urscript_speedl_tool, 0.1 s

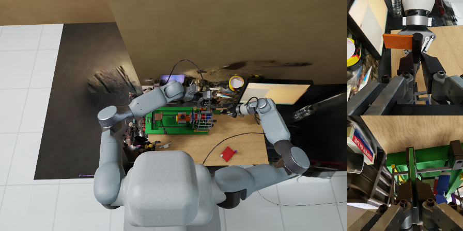R 302 1201 388, -69 71 11, -15 0 -99, 5. L 248 1042 395, 86 50 -6, -7 -1 -100, 11. Camera 1460, -1 96 29, 100 1 0

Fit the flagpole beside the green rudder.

speedl(in_tool([0.000, 0.000, 0.000, 0.00, 0.00, 0.00]), a=5) # right
rq_move(255) # right
speedl(in_tool([-0.017, -0.001, 0.011, 0.00, 0.00, 0.00]), a=5) # left
rq_move(255) # left
